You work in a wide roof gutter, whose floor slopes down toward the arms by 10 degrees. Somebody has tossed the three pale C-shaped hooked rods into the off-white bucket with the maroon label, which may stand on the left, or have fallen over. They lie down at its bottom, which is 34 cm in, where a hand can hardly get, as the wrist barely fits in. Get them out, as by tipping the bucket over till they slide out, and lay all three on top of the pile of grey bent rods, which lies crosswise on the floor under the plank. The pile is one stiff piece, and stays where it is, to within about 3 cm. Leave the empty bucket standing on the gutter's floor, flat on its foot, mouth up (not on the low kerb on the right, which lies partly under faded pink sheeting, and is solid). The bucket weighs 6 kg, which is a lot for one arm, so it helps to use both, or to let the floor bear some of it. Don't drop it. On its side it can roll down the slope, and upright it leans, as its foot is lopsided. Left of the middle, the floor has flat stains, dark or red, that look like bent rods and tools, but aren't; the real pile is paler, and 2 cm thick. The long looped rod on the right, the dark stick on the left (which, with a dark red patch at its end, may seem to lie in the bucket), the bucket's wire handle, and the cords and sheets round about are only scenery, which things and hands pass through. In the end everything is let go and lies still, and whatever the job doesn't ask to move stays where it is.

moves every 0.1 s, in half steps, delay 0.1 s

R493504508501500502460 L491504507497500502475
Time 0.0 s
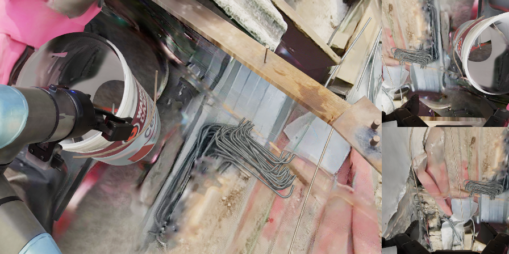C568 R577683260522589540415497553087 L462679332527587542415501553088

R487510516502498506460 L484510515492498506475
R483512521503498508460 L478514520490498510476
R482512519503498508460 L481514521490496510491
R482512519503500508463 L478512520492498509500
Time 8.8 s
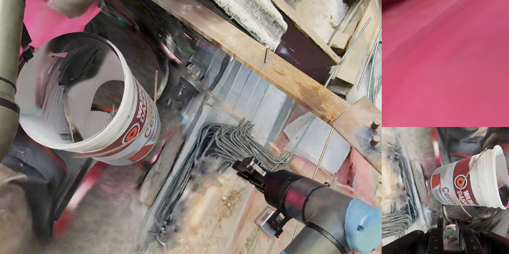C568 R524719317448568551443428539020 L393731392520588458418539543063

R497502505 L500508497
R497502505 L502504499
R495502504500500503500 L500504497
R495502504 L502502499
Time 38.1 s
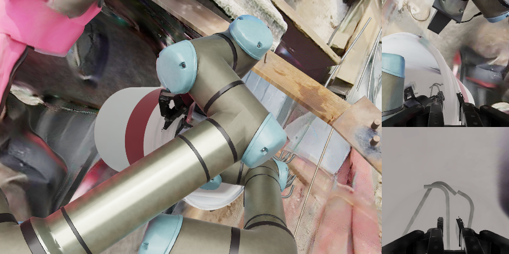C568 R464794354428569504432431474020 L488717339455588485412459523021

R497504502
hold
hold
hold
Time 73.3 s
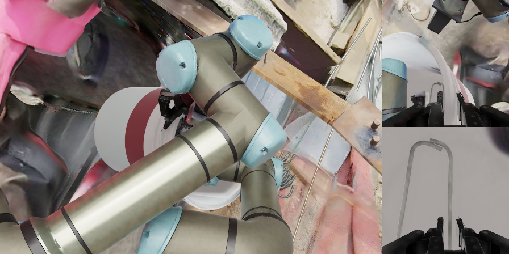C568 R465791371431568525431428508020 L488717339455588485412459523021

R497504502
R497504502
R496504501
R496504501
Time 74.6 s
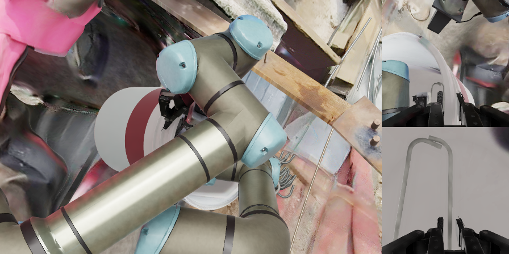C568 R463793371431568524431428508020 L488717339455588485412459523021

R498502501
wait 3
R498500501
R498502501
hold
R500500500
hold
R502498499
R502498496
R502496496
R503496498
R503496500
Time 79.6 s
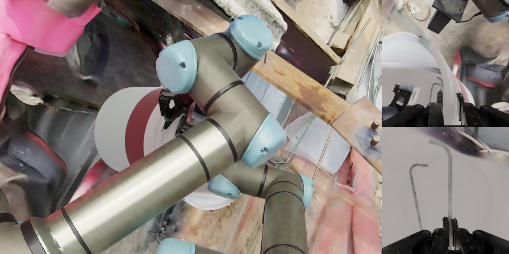C568 R484771361436570531444429543006 L488717339455588485412459523021

R544466478481530505495
R548466477481532505495
R550466476481532505495
R551466475481532505495
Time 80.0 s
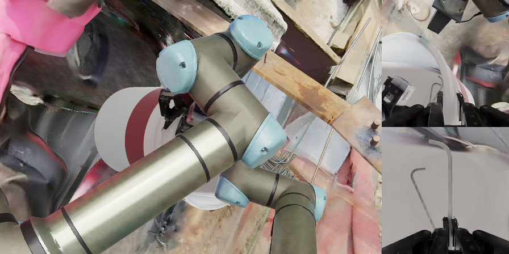C568 R492764357440572535456434561006 L488717339455588485412459523021

R551466475481532505495
R541472478484528502495
R530480484488522502495
R524486486491518502495
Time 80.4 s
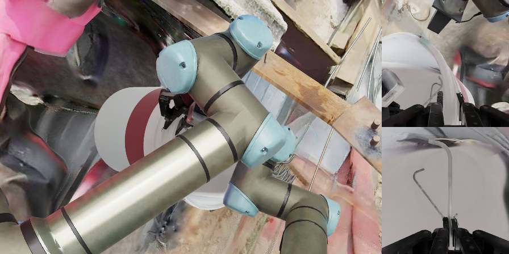C568 R500759353445575538469440574006 L488717339455588485412459523021

R526484487491518502495
R518488491493512501495
R518488491494512502495
R523488490494514502495
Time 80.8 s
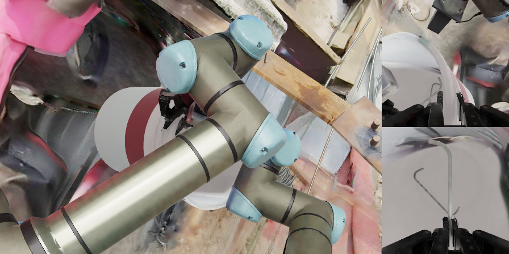C568 R504757351448576539477443579006 L488717339455588485412459523021

R527484486492518503495
R526484487491518502495
R518490491494512502495
R518490491494514502495
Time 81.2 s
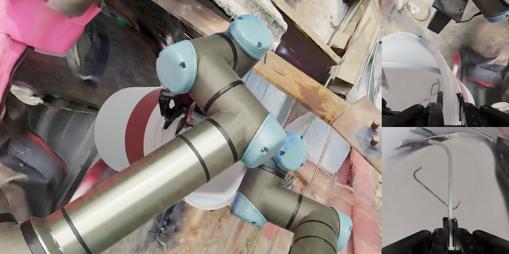C568 R508754349451577541486447584006 L488717339455588485412459523021

R521490488492514503495
R527484486490518503495
R527486486491518502495
R518490491496512501495
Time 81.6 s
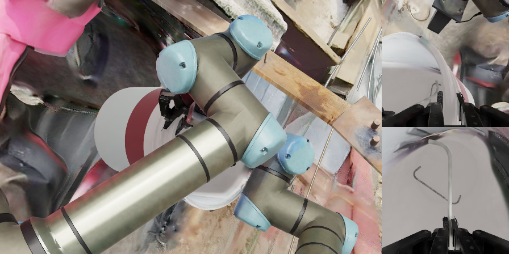C568 R512752347454578542496451587006 L488717339455588485412459523021

R518492491495512504495
R521490491494514505495
R528486488492520506495
R526488487492518503495
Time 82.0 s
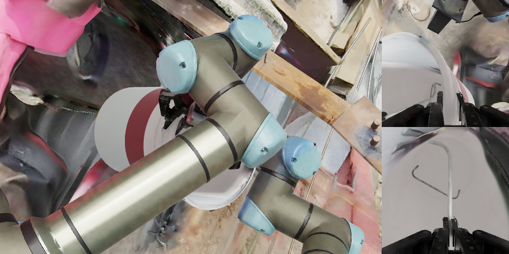C568 R516750345456579543505454589006 L488717339455588485412459523021

R526492487494518505495
R526494487495518507495
R530492486493518508495
R524492491495514507495
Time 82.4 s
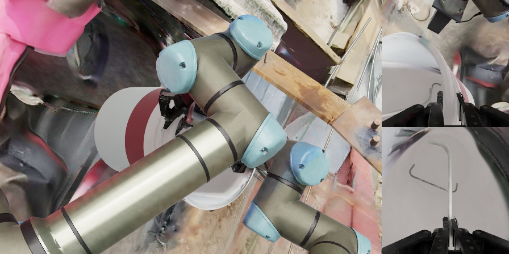C568 R521749343458579545515457589006 L488717339455588485412459523021

R522496493496514508495
R525500493497516510495
R530502489494518512495
R524502491495514509495
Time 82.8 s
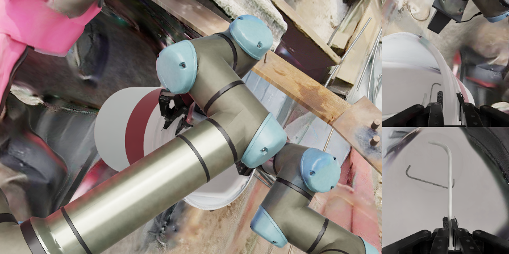C568 R526748341458577547528461588006 L488717339455588485412459523021

R522504493497514512495
R525504493498514514495
R531506491498518517495
R522506493497514512495
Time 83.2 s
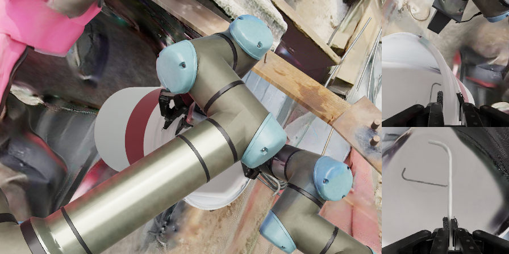C568 R531749340456575550539466585006 L488717339455588485412459523021

R522510493497514515495
R525510496496514518495
R531514494496518521495
R520510497497512515495
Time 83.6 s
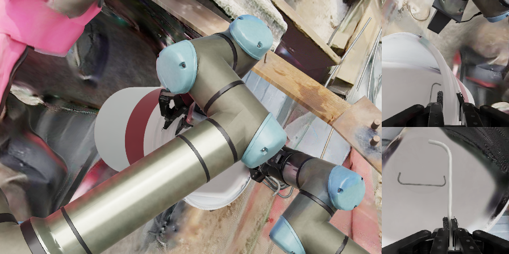C568 R535750339454571553549471582006 L488717339455588485412459523021

R522512495497512515495
R522512495498512517495
R529514495497516522495
R520510497498512517495
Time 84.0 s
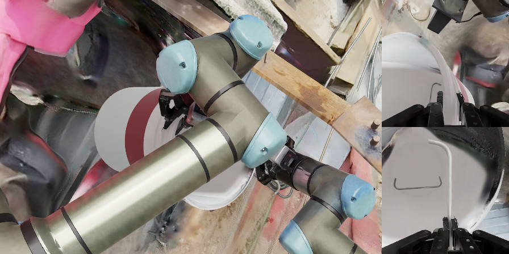C568 R540752338450566556560479577006 L488717339455588485412459523021

R520514497495512517495
R522516498495512517495
R526520497495514522495
R519514498497510515495
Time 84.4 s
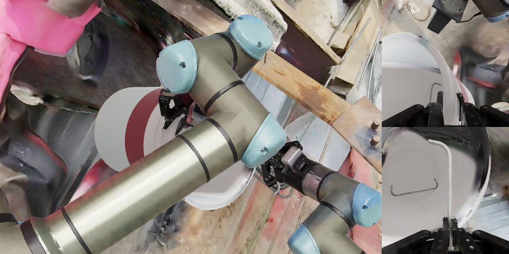C568 R544755338448562559567488573006 L488717339455588485412459523021

R520514499495510517495
R520518502494510518495
R525522503492514522495
R520518502495510517495
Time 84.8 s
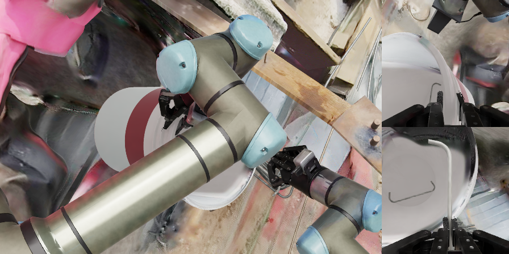C568 R547757338445558560573498568006 L488717339455588485412459523021

R520518502494510515495
R518520504494508518495
R521524507491510520495
R517522505491508517495
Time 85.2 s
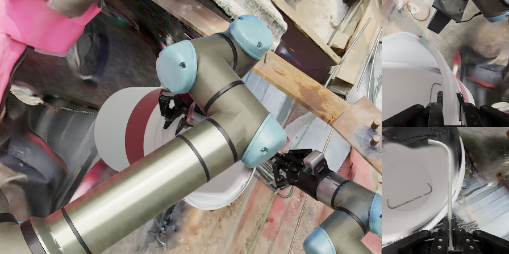C568 R551761338442554561577509564006 L488717339455588485412459523021

R515524506490508516495
R515524506490508516495
R519528508488508517495
R516526508490506516495
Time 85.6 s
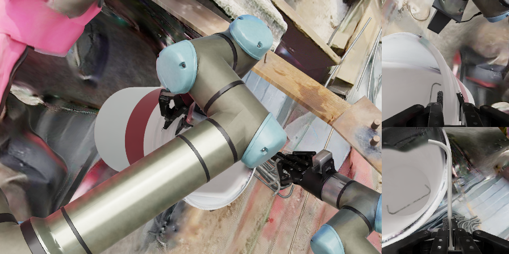C568 R554765340440552561578521559006 L488717339455588485412459523021

R513528507488506514495
R512528508489504512495
R512530508486504511495
R511524507489502509495
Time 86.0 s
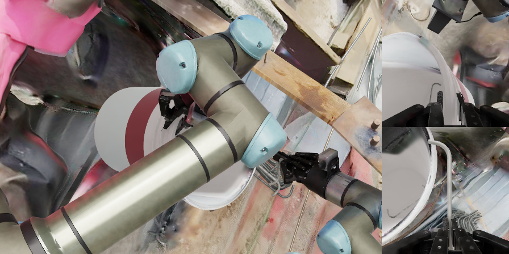C568 R556770341438552559578532555006 L488717339455588485412459523021

R505526506490500503495
R505528506492496499495
R503534508488494497495
R504526505492494499495
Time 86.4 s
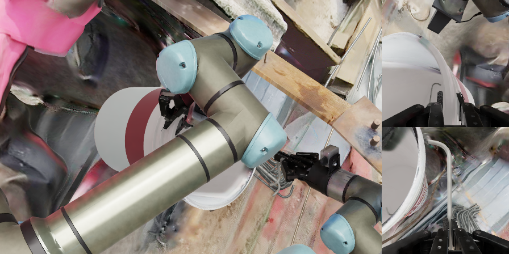C568 R558775342437555555577536553006 L488717339455588485412459523021

R499526506491494495495
R499528506491490492495
R498534507488488489495
R499532506490488490495
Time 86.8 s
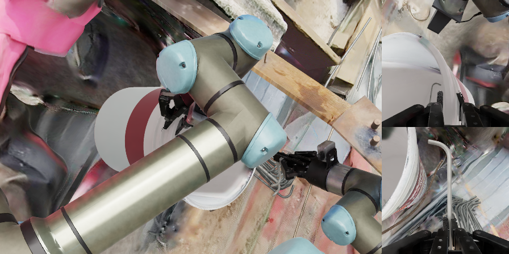C568 R558780343436561547575535555006 L488717339455588485412459523021

R497532505490488487495
R497532505489486486495
R497536505489486483495
R497530505490488487495
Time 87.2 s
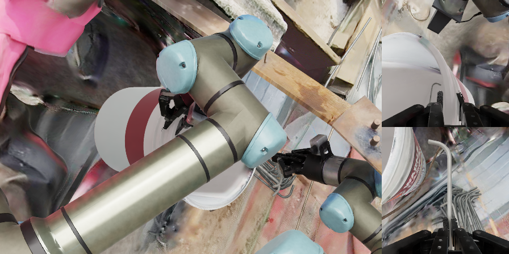C568 R557785344438568539574533559006 L488717339455588485412459523021

R497530505490488485495
R497530505490486485495
R497534505489484480495
R498524504493488488495
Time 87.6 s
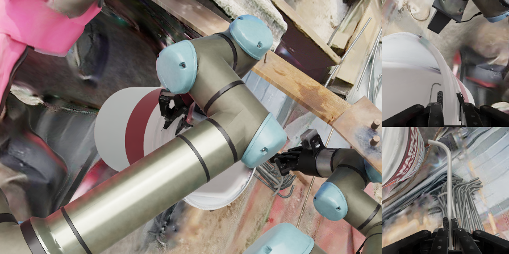C568 R557790345443576530572529563006 L488717339455588485412459523021

R495524504492488486495
R497528505490486485495
R495532507488484479495
R498532504488484479495
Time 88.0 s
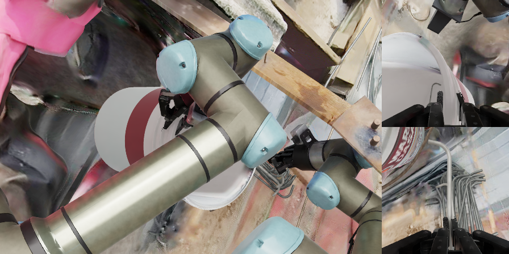C568 R556796346450584519568525568006 L488717339455588485412459523021

R498532504490484477495
R499532506490484477495
R498530507494488482495
R499526506494492487495
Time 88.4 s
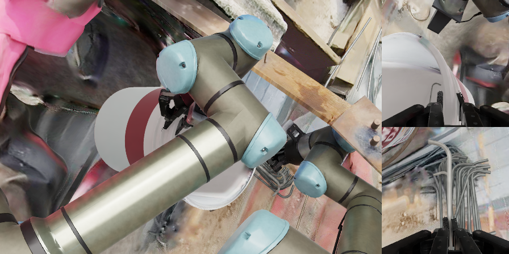C568 R556801347461591509565520573006 L488717339455588485412459523021

R501524504495494491495
R501522504495494491495
R500520503497496492495
R498518504497496492495
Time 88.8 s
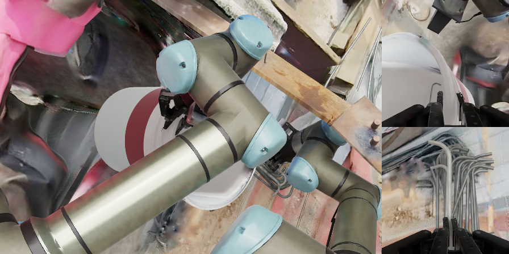C568 R556805348466594506563518575006 L488717339455588485412459523021

R500514503498496494495
R500514503
R501512502
R498514501
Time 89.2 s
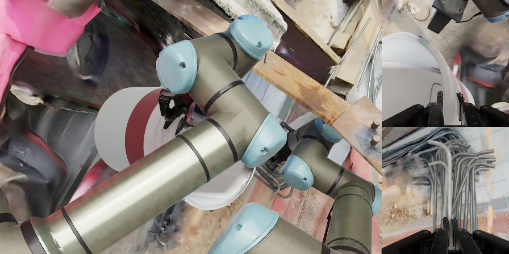C568 R556807348468595505563517576006 L488717339455588485412459523021

R498512501
R498512501
R500510500
R500510500
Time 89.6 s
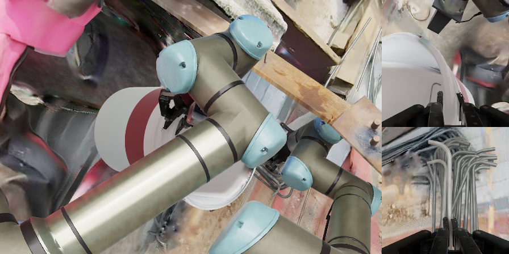C568 R556809348468595505562517576006 L488717339455588485412459523021

R501508502
R501508502
R501508502
R500508500
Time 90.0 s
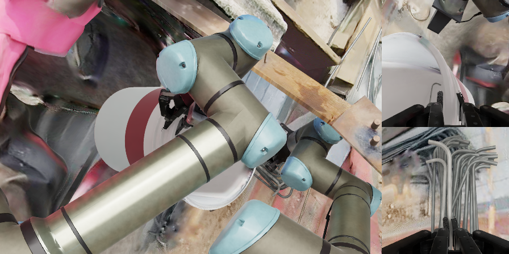C568 R556810348468595505562517576006 L488717339455588485412459523021

R498508501
R498506501
R500508500
R501506502
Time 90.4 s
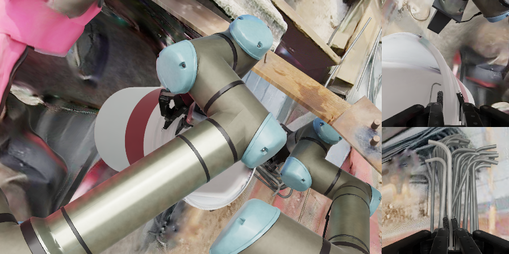C568 R556811348468595505562517576006 L488717339455588485412459523021

R501508502
R501508502
R500508500
R500504500
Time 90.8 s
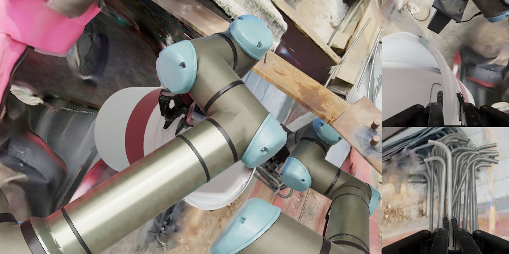C568 R556812349468595505562517576006 L488717339455588485412459523021

hold
hold
hold
R500502500500500500515
R500502500500500500515
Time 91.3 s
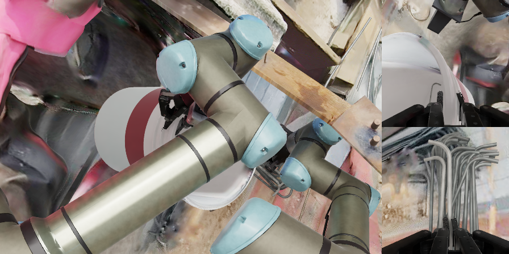C568 R556812349468595504562518576006 L488717339455588485412459523021

R500500500500500500515
R500500500500500500506
hold
hold
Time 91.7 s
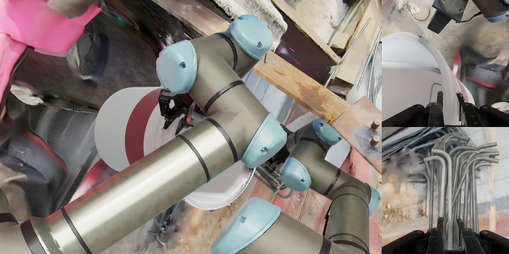C568 R556812349468595504562518576020 L488717339455588485412459523021

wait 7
R503474498
R506446495
R505432491507502512500
R502438486513502523500
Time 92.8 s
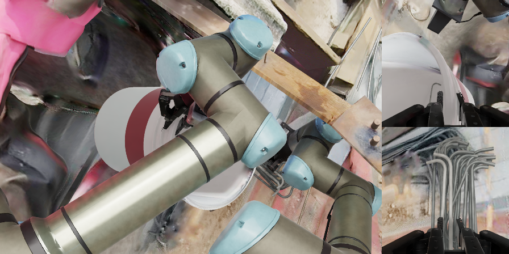C568 R557807348467594505562518576020 L488717339455588485412459523021

R498448484522504531500
R495452484528502532500
R492452481532502528500
R493448478535502525500
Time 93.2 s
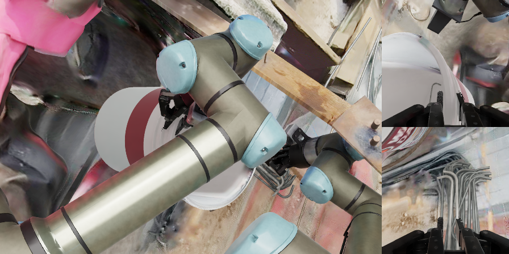C568 R557797345451585519560518578020 L488717339455588485412459523021

R490440475538500519500
R489436473541498513500
R486428473541494503500
R485424471542494498500
